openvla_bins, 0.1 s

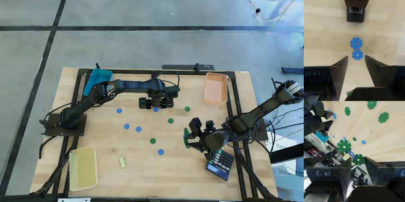R 164 183 840, -71 27 65, 48 86 17, 32. L 22 41 1081, -2 42 91, 100 -4 3, 42. Camera 1027, 0 -42 -91

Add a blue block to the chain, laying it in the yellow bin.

128 128 128 128 128 128 85 128 128 128 128 128 128 136
